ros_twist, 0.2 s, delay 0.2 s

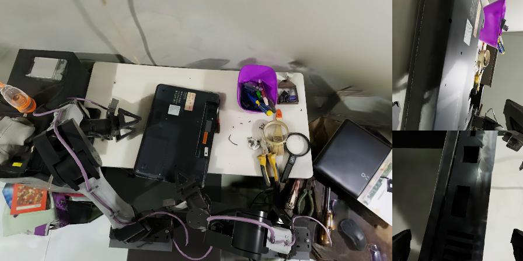R 177 112 139, 79 55 -25, 20 15 97, 89. L 348 288 191, 29 -86 -42, 13 -39 91, 90. Camera 56 58 1003, 33 1 -94, 6 -100 1

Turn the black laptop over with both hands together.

right_twist: {linear: {x: 0.000, y: 0.002, z: 0.002}, angular: {x: 0.00, y: 0.00, z: 0.00}}
right_gripper: {position: 0.089}
left_twist: {linear: {x: 0.000, y: 0.000, z: 0.000}, angular: {x: 0.01, y: -0.02, z: -0.01}}
left_gripper: {position: 0.090}
